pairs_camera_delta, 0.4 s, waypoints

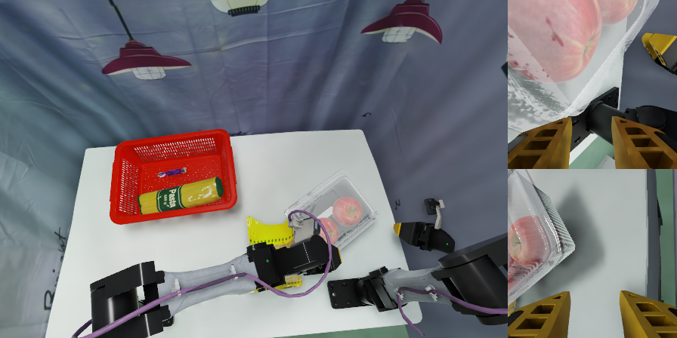R 410 160 728, -55 -15 82, 81 12 57, 37. L 192 225 673, 75 14 64, 64 -35 -68, 30. Camera 803, -1 -42 -91

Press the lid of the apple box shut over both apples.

R: position x=-21 y=+15 z=-9 rotation rx=-3.7 ry=-5.1 rz=+1.6 grip=-6 | L: position x=+1 y=-18 z=+25 rotation rx=+4.0 ry=-2.3 rz=-5.5 grip=-3
